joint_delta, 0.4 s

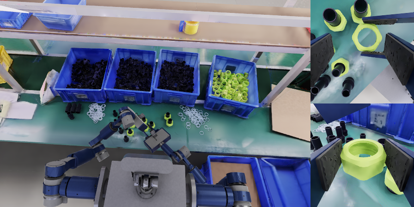R joints -89 85 48 -105 3 27 2, 436 47 103, 72 64 -26, 67 -74 0, 48. L joints -124 -104 141 -105 -17 115 -18, 439 71 156, 25 -25 -94, -71 -70 0, 60. Camera -110 -19 1246, 55 1 -84, 5 -100 3

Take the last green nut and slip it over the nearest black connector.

R521495488512520498497494 L500497502504501499499501
